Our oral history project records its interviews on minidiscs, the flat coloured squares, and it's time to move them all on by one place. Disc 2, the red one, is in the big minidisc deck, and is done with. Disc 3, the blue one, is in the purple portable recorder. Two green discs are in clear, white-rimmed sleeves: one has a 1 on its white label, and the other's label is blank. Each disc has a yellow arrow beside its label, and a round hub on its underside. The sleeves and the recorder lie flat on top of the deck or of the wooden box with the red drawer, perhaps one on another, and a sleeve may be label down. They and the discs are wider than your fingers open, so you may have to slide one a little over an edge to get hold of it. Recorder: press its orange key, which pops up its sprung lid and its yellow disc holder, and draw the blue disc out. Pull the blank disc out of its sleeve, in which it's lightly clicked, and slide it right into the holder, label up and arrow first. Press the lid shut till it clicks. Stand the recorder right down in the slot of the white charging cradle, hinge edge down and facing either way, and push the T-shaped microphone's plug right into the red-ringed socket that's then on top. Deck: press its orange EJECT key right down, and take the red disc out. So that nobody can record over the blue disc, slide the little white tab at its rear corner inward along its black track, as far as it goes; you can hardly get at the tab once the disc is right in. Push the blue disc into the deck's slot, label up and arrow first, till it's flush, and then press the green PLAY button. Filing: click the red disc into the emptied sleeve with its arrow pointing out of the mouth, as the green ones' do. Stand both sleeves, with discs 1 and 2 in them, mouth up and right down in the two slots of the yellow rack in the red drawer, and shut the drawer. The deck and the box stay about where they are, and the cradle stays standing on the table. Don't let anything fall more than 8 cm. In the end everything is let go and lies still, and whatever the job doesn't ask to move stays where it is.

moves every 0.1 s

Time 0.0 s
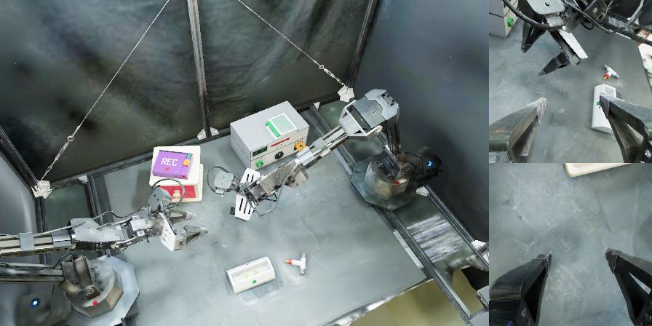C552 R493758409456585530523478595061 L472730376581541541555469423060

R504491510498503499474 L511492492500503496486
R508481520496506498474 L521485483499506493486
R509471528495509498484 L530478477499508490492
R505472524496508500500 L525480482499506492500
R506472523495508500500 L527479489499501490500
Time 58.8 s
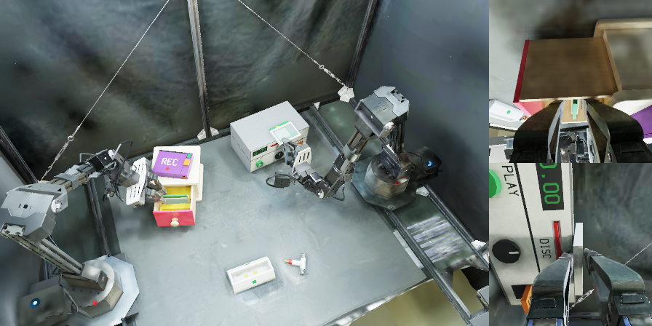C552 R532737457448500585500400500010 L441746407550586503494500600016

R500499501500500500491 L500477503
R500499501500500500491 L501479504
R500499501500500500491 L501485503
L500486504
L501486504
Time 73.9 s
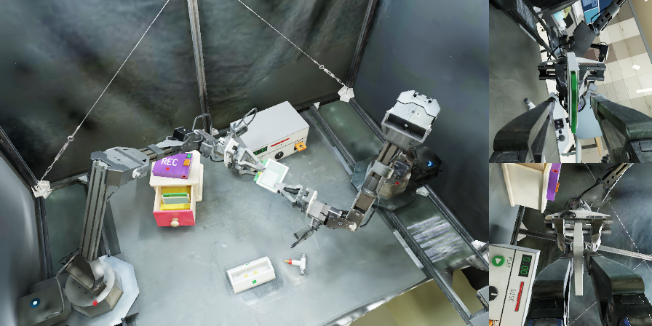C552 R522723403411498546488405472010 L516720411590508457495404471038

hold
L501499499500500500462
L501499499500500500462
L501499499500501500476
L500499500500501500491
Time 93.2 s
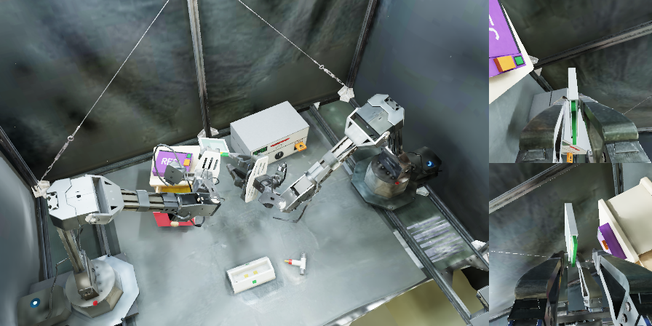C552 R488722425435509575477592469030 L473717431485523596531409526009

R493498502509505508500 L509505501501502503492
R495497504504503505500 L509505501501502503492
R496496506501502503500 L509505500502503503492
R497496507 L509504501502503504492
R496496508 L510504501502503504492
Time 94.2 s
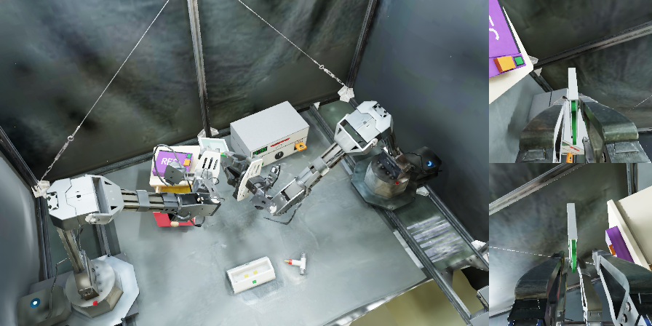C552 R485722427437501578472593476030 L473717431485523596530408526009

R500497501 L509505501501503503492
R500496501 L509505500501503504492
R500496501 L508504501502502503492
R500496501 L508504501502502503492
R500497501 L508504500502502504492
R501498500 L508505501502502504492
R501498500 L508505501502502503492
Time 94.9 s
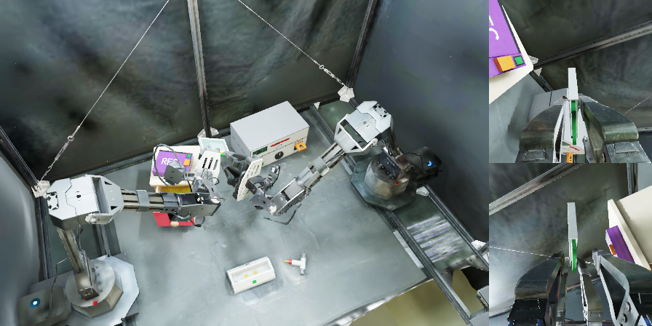C552 R485722427437501578472593475030 L473717431485523596531409526009

R501498501 L509505501501502503492
R501498501 L508505501501502504492
R501498501 L509505501502503503492
R501498501 L509504501502503504492
R500497501 L510504501502503503492
R500497501 L509504500502502503492
R501498500 L509505500502502503492
R500497500 L509505501502503503492
R500497500 L509505501501503504492
R500498500 L510505500502503503492
R500498500 L508505501502502503492
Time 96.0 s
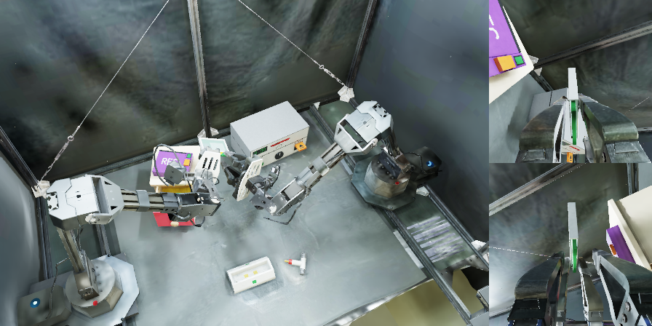C552 R485722427437501578471593475030 L473717431485523596531409526009

R500498500 L509504501502502503492
R500497500 L509505500502503504492
R500498500 L508505501502502504492
R500498500 L509505500502503504492
R500498500 L508505501502502504492
R500498501 L509505500501503503492
R500498501 L509505500501503504492
L509505501501503504492
L508505501502502504492
L509504500502502503492
L509505500502502503492
L509505501501503503492
L509505501501503503492
L509505500502503503492
L508504500502502504492
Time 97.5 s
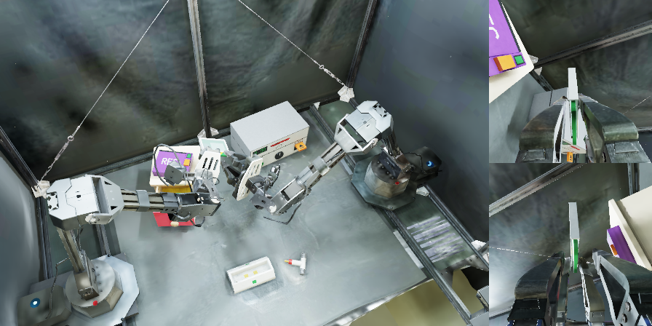C552 R485722427437501578471592475030 L473717431485523596531409527009

L508504501502502503492
L508505501502502504492
L509504500502503503492
L508505501502502503492
L509504501502502503492
L509505500502503503492
L508505501502502504492
L509505501501502504492
R500500500501500500470 L508505501502503504492
R500500499501499500470 L510505500502503504492
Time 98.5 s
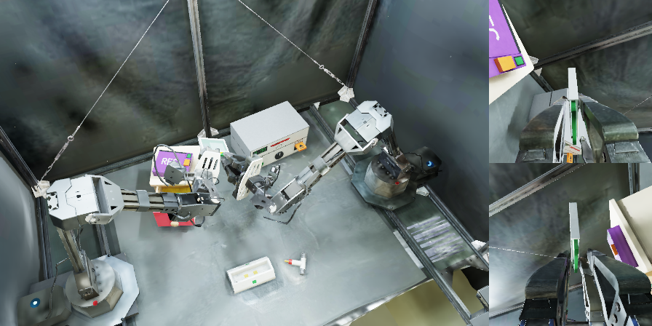C552 R485721427438501578471592476011 L473717431485523596531409526009

R500500500501500500483 L510505500502503503492
L509505501501503503492
R500502500 L509505500501503504492
R500503500 L509504501502503504492
R500503500 L508505501502502503492
L509505500502503504492
R500502500 L509505500502503504492
R500503500 L508505501502502504492
L509504500502503503492
L508505501502502504492
L509505500502503503492
L508505501502502504492
R500502500 L509505500502503504492
R500502500 L509505500501503504492
L509505501501503503492
L509505500501503504492
L509505500502503504492
R501501498 L508505501502502503492
R501501496 L509504501502502503492
R502500493 L508505501502502504492
R502500492 L508505501502502504492
R502500490 L508505501502502504492
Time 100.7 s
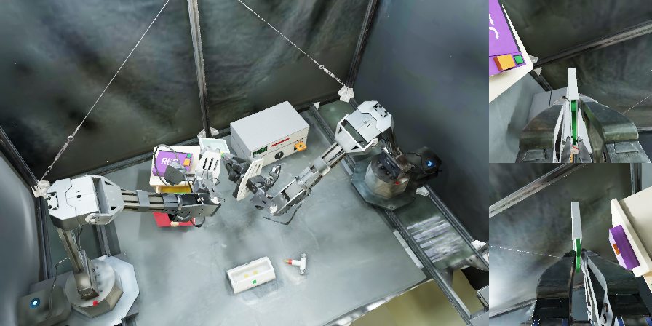C552 R485721427438500578470592476004 L473717430485523596531408526009

R502500489 L508505502501502504492
R503500486 L508505502501502504492
R503498481 L506504501501502503492
R504496476 L505504501501502503492
R505496473 L505504501501502502492
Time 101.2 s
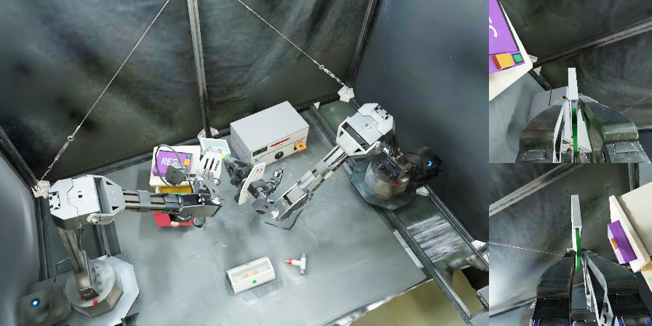C552 R487720423439500579470592476005 L474717430486522596532409526009

R503498479 L505504502
R503498479 L505504501501502502492
R502498480 L505505501
R502497479 L505504501501502502492
R501497483 L505504501
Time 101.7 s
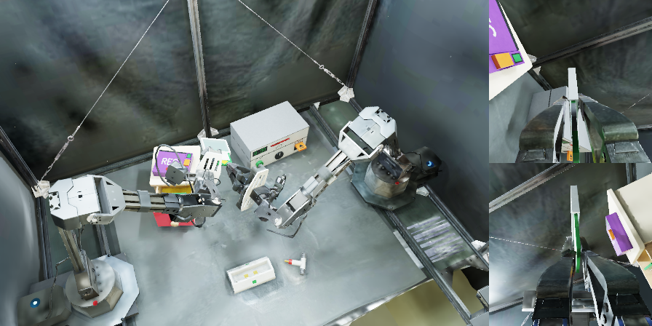C552 R488719417439500579470592476005 L474717430486522597532409525009

R501499485 L505504501
R501498485 L505504501
R501498483 L505504501
R501498483 L505504501
R501498483 L505504501
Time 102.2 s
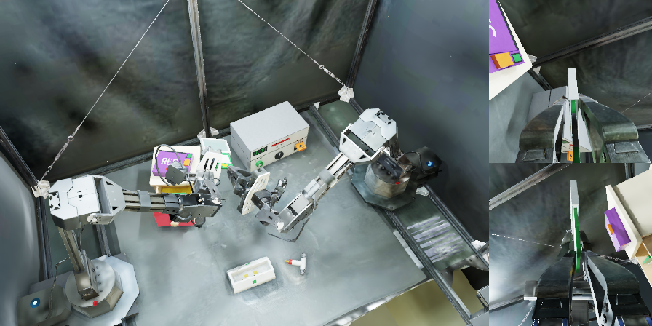C552 R489719414439500579470592476005 L474717430486522597532409525009

R501499487 L505504501
R501500492 L505504501
R500501496 L505504501
R500501497 L504505501
R500500497 L505504501
R500501497 L505504501
R500501497 L505504501
R500501497 L505504501
R500501497 L505504501
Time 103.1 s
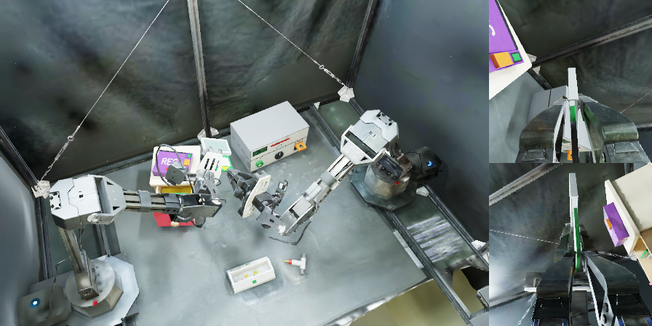C552 R489718411438500578470592476005 L475718431486522597533409525009

R500501497 L503503501
R501500497 L502503500
R500500497 L501502500
R500500498
R500499498
R500499498
R500499498
R500499498
R500499498
R514496500
R529493503
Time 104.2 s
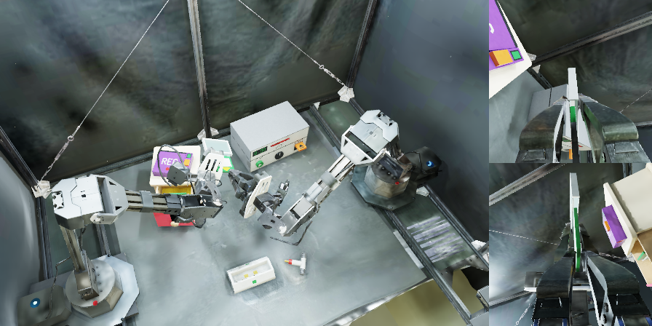C552 R491719411438500578471593477005 L475718431487521597534409524009

R526492503
R529490504
R535489509
R527491511
R515494509 L500485501
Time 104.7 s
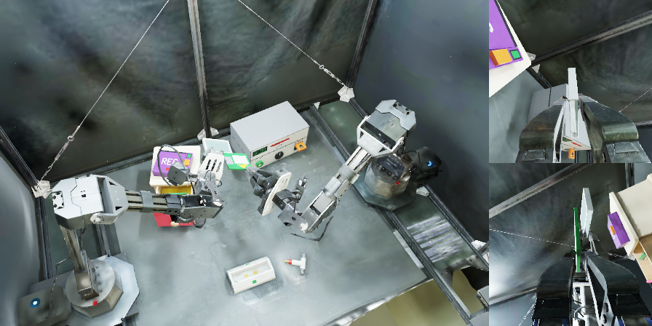C552 R502716412436500577471593477005 L476718431487521597534409524009

R506499507 L501470503500500499492
R504500507 L503456504501501497492
R503499506 L502464503502501496492
R503499506 L506466511503502491492
R503499506 L509465518504504487492
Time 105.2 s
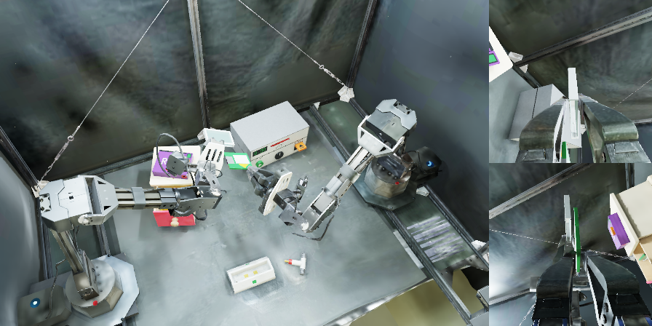C552 R503716412437500577471593477005 L477709431489521597532408523009

R503499506 L510463520505505486492
R503499506 L511461521506506485492
R503499505 L514459523507507483492
R502500504 L512463520506506485492
R500499503 L511461520506506485492
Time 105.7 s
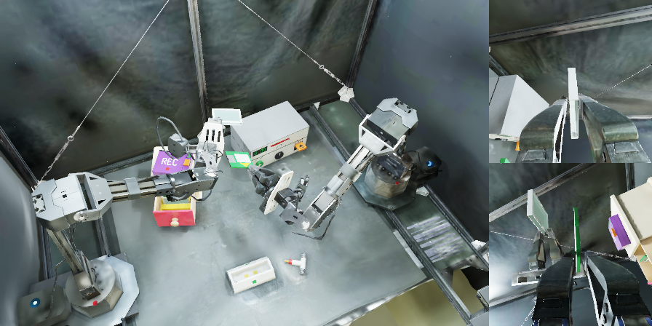C552 R504716412437500578471593476005 L483696441503516599513402515009

R500500503 L513458520507507484492
R500499503 L511462517506507486492
R500499503 L510459516506508486492
L512455516506510485492
L509459513506508487492
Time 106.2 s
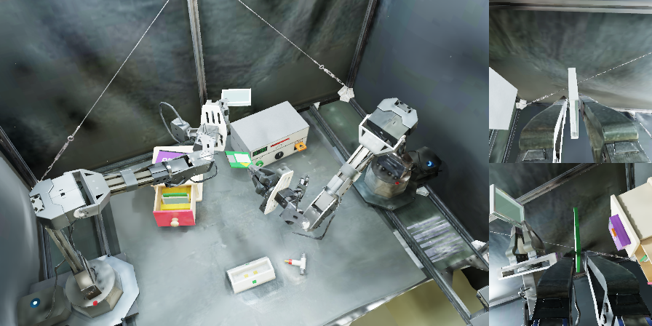C552 R504715412437500578471593476005 L489684448517508598494401509009

L508457512506510487492
L511452511506512485492
L507458509505510489492
L506457507504511489492
L509452506504515487492
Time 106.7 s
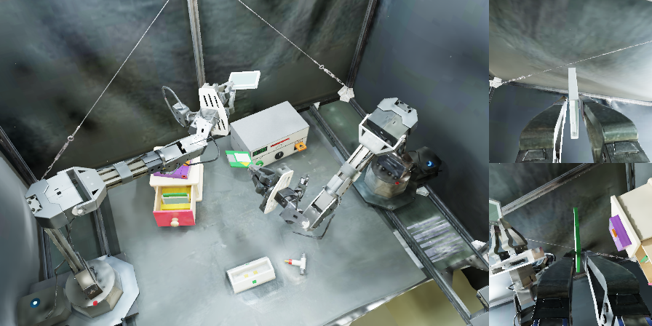C552 R504715413437500578471593476005 L494673452534501594479403509009

L510449502503519487492
L508452499501520489492
L506460494498520493492
L506468489495520495492
L502479485492519497492
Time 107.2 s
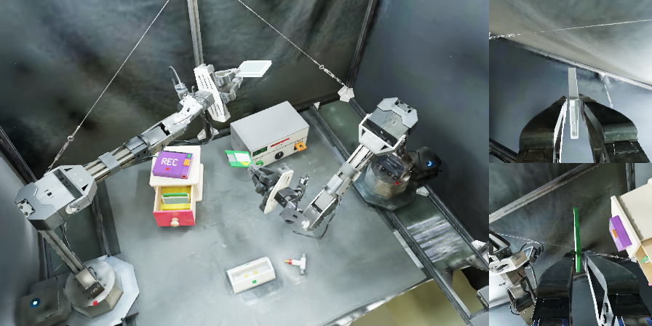C552 R504715413437500578471593476005 L499663451560503580473407524009

L499485484492518498492
L497487488493511500492
L493496487490508504492
L492503483489508508492
L486512481487508511492
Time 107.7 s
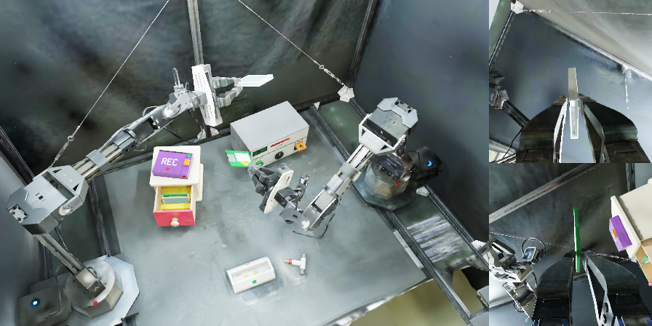C552 R504715413437500578471593476005 L498668445573521566483413547009

L482515481485507511492
L479517481484504510492
L479520481484502510492
L485510486490501506492
L484514487490500506492
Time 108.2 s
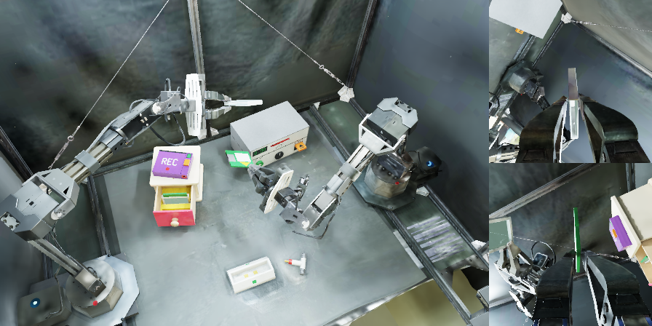C552 R504715413437500578471593476005 L492678438571545554497425566009

L480519485487499508492
L482516487489499507492
L481516486489498507492
L478520484487497508492
L481516486489498507492
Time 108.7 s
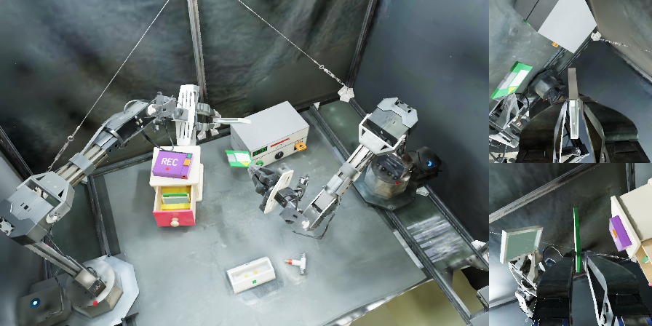C552 R504715413437500578471593476005 L484689431562565544506440580009

L479517486489497508492
L476520484488495509492
L479516486490496507492
L477516485490495508492
L475519482488494509492
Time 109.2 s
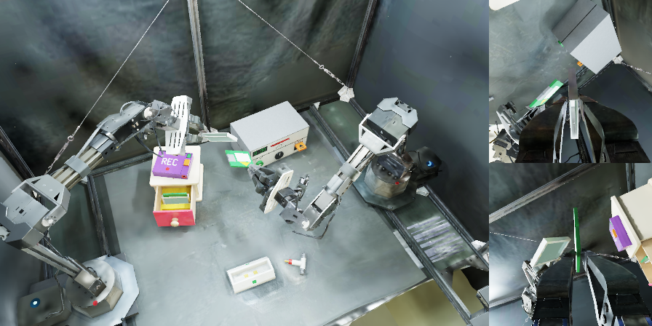C552 R504715413437500578471593476005 L475698425550579536508455589009

L478516484490495508492
L477516483490495509492
L474519481488494510492
L477515483490495508492
L476516481490495509492
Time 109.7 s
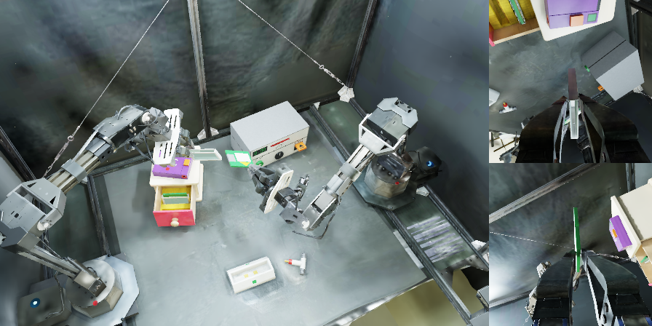C552 R504715413437500578471593476005 L465706417535590525507471595009

L473518479489494511492
L477515481490494510492
L477515479491494510492
L474517476490494511492
L478516478491495510492
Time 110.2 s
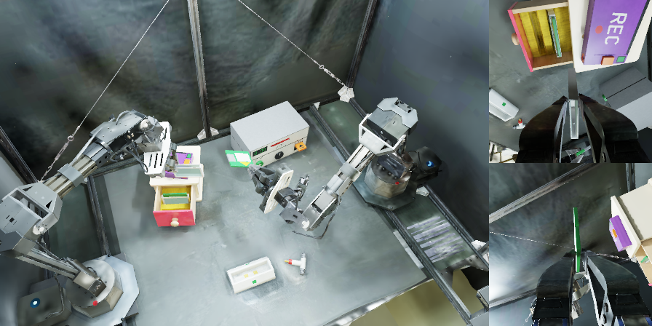C552 R504715413437500578471593476005 L453714409517597514501485599009

L480515478491495509492
L480515479491495509492
L482515479491496509492
L486512483493497507492
L491512488495498505492
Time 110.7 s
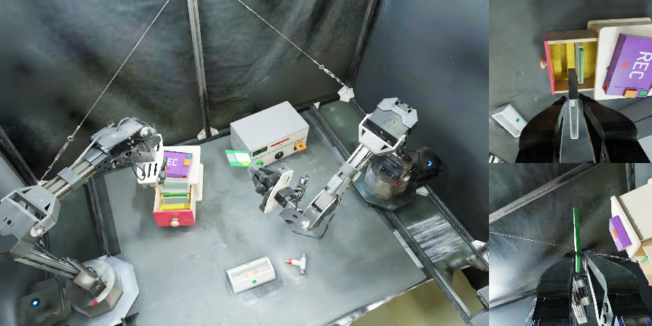C552 R504715413437500578471593476005 L445720402505600504495496600009

L496512492497499502492
L498512494
L499511495498499501492
L499509496
L499509496
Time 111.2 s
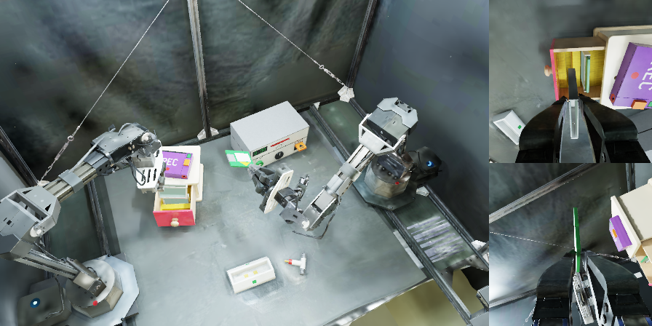C552 R504715413437500578471593476004 L444724400503600502495498600009

L499510496499499501492
L500509496
L500506496
L501503497
L501502497
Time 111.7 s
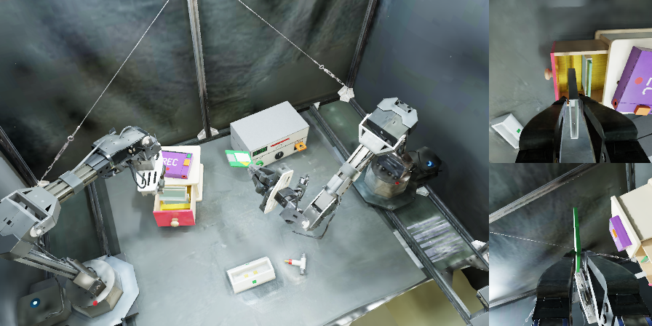C552 R504715413437500578471593476004 L443726400502600503494498600009

L502502497
L502502497
L502501497
L501501497
L501501497
L502501497
L502501497
L502501497
L502501497
L502501497
L501501498
L500501498
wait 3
L500506501499500501492
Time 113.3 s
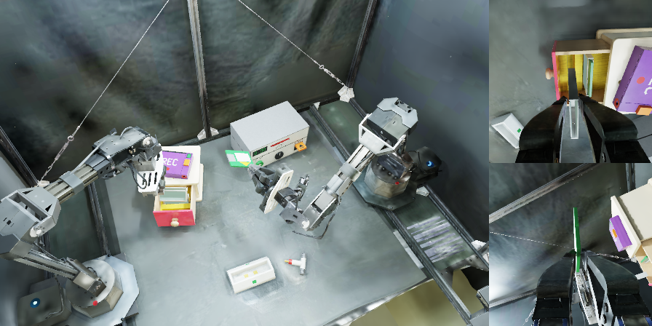C552 R504715413437500578471593476004 L444726400502600502494498600010

L499512503499499502492
L499516504
L498516505500500502492
L499517503
L499516502
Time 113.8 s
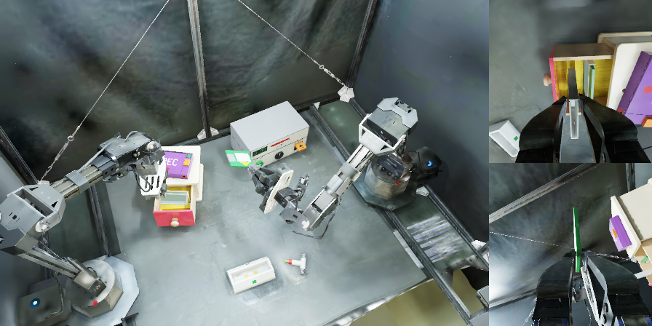C552 R504715413437500578471593476004 L443733400500600501494499600010

L499512502
L499510501
L499510501
L499510501
L499509502
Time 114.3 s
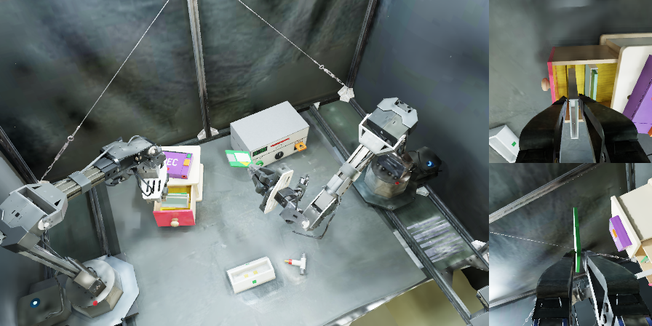C552 R504715413437500578471593476005 L443737401500600501494499600009

L499508502
L499509502
L499506501
L499503501
L498502501
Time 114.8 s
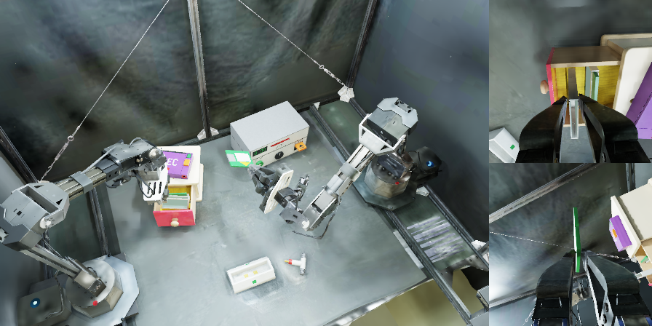C552 R504715413437500578471593476005 L443739401500600501494499600009

L499502502
L498502501
L498502501
hold
L499501501
hold
L499501501
L499501501
L499501501
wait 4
L499502501
L499504500
L499505500
L499505501
L499505501
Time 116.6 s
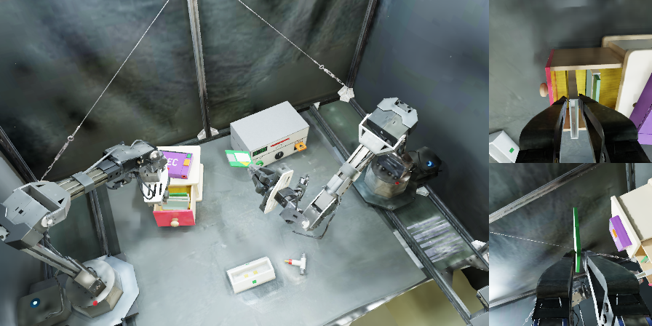C552 R504715413437500578471593476005 L443741401499600501494499600009

L499505501
L499505501
L499505501
L499505501
L499505501
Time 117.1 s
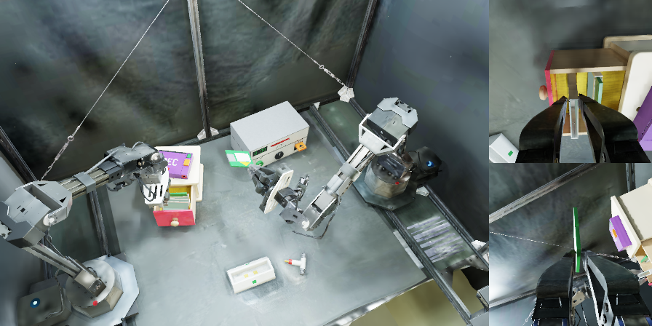C552 R504715413437500578471593476005 L443743401499600501494499600009

L499503501
L498501500
hold
hold
hold
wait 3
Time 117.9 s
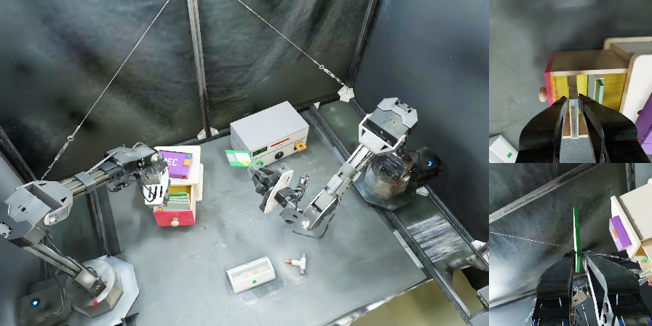C552 R504715413437500578471593476005 L443744401499600501494499600009

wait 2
L501500501
L502502501500500499492
L501503501500500498492
L500505500500500496492
L499505500500500495492
L499504500500500495492
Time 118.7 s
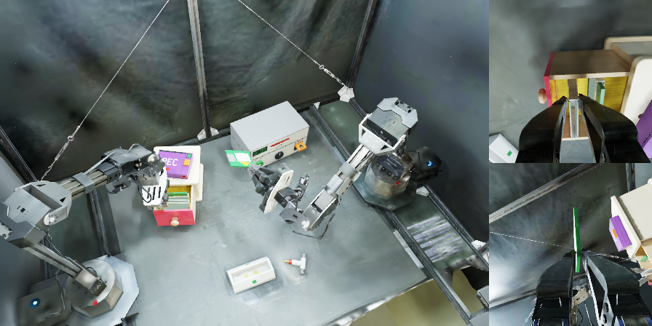C552 R504715413437500578471593476005 L443745401504600501494499600009

L499504499500500495492
L499504499500500495492
L499504500501499495492
L499504500501499495492
L499504499500500495492
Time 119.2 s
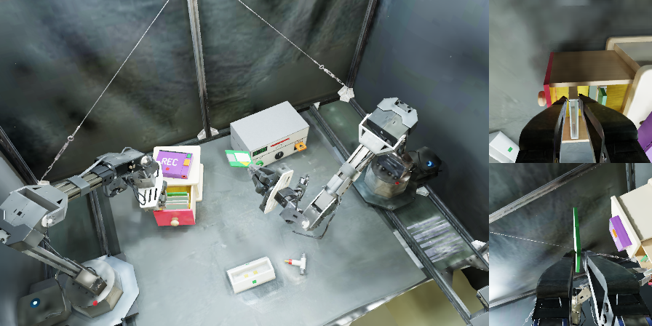C552 R504715413437500578471593476005 L442747401511599502494499600009

L499504500500500494492
L499503500500500496492
hold
hold
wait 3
L501503500
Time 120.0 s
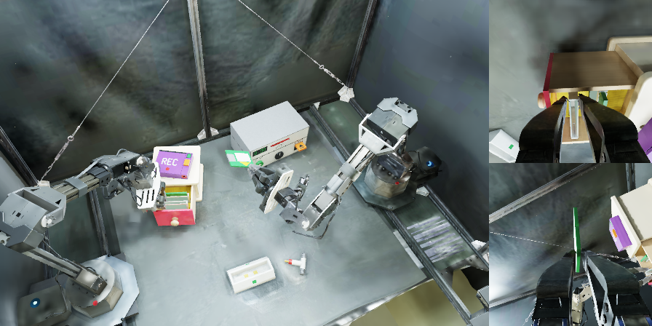C552 R504715413437500578471593476005 L442748401515599502494499600009

L501506500
L501505500
L500507500
L501509500
L500508500
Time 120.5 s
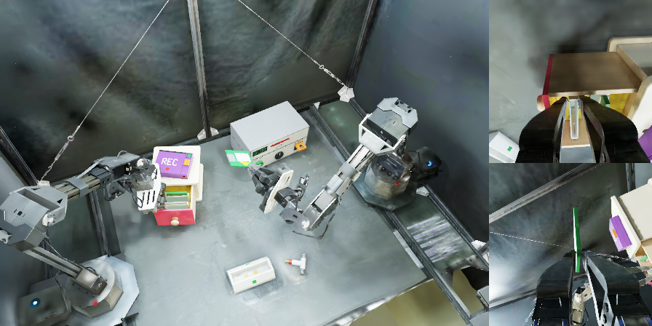C552 R504715413437500578471593476005 L442750401515599503494498600009

L500506500
L500503500
L500503499
L500502499
L500502500499500501514
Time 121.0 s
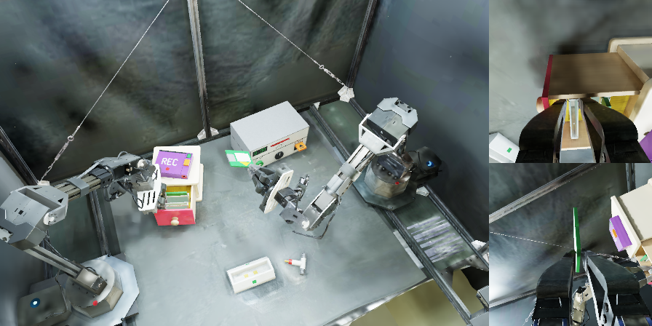C552 R504715413437500578471593476005 L442750401515599503494498600010

L500502499499500501508
L500502500499500500505
hold
hold
L500502500
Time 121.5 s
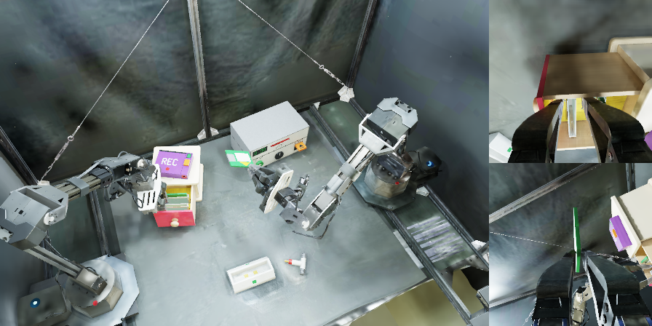C552 R504715413437500578471593476005 L442751401515599502494499600017

L500502500
hold
hold
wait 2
R514500503 L500490500
R528501507 L500481500
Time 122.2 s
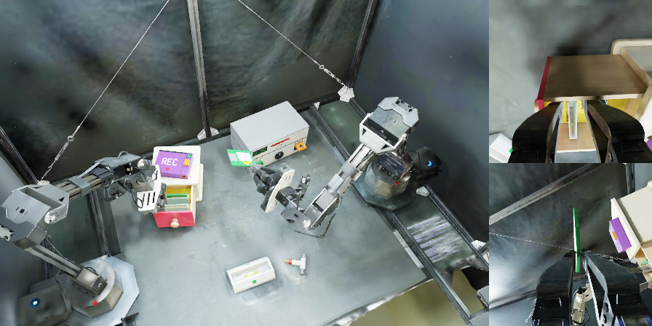C552 R506716415438500578471593476005 L442750400515599500494501600017

R538499510 L501472502
R541499509 L501469503
R527500505 L505470512502500502483
R513501502 L510470519502501504483
R504502500 L517475528502503507495
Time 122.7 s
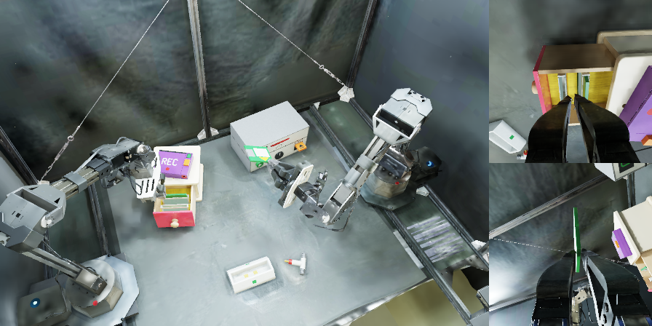C552 R517715417438500578471593476005 L443739405511599501495500600000

R502501500 L522479531501505509500
R502501500 L524481534501506510500
R502501500 L517486523502504506500
L517486523502503506500
L519484528502504508500
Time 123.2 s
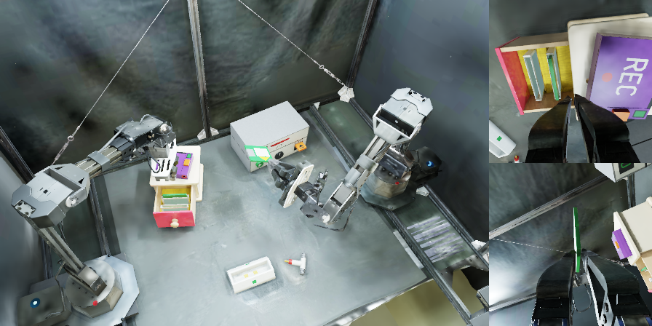C552 R518715418438500578471593476005 L449734417499600500501500600000

L521483531502504509500
L517486522502503506500
L515487518502503505500
L513486517502503504500
L513487516502503504500
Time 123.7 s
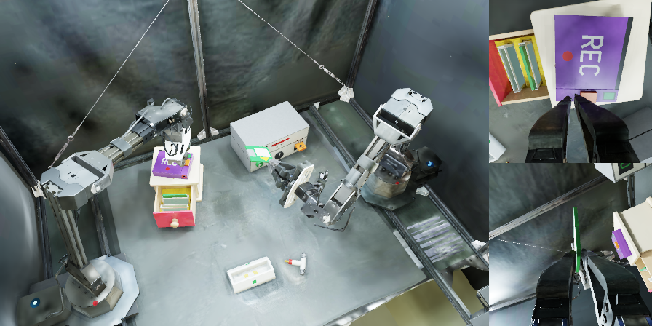C552 R518715417438500578471593476005 L454730426490599500505501600000

L512488514502503503500
L511488511502503503500
L510489509502502502500
L509490507502502502500
L509490507503502502500
